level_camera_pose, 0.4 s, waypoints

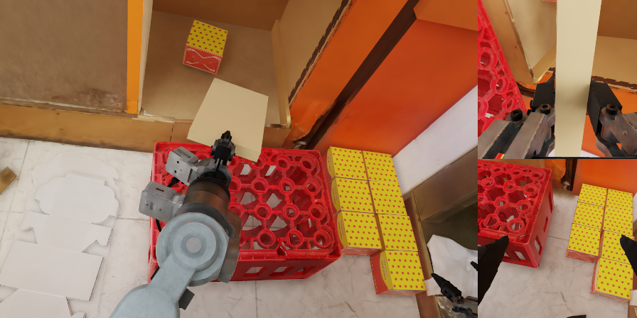R 552 603 186, -22 60 77, 96 0 27, 92. L 130 626 415, 24 42 88, 8 -91 41, 23. Camera 863, 21 84 50, 97 -24 0
R638651296478560577596500527092 L533656354524542588508409541023

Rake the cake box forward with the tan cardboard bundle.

L528654360516544588506410544000
